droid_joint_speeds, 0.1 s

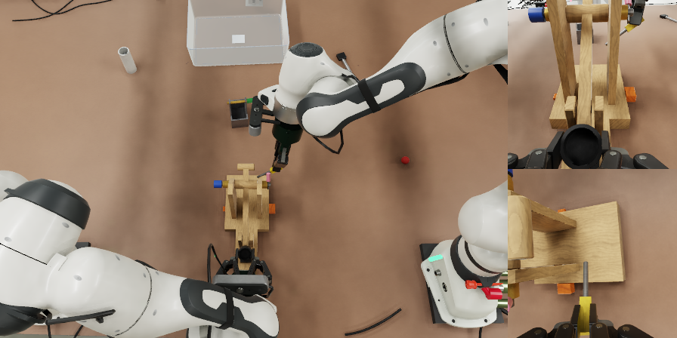R joints -9 32 64 -127 -12 137 -23, 245 -64 131, -32 17 -93, 94 -6 -33, 12. L joints -116 34 3 -117 56 105 -150, 18 20 82, 87 -2 -49, -2 -100 1, 39. Camera -239 -15 1154, 42 1 -91, 0 -100 -1

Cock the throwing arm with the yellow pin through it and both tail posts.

[-0.33, 0.07, 0.27, -0.25, 0.31, -0.08, -0.09, 1.00, 0.00, 0.00, 0.00, 0.00, 0.00, 0.00, 0.00, 1.00]
